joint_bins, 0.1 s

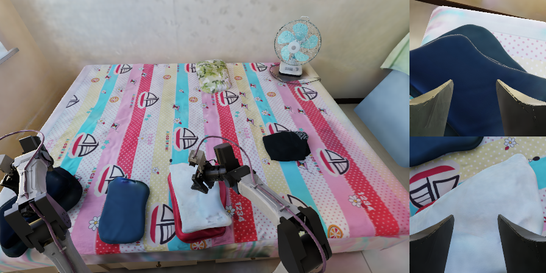R joints 23 95 72 -17 -40 -30, 366 -23 181, 29 82 -50, 95 -32 1, 58. L joints 32 131 123 -49 -56 -53, 388 665 178, -17 87 -46, 98 20 2, 58. Camera -58 -37 894, 68 -4 -73, -7 -100 -1

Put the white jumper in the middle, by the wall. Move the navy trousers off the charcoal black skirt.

128 130 122 136 129 127 169 128 129 122 134 128 127 168
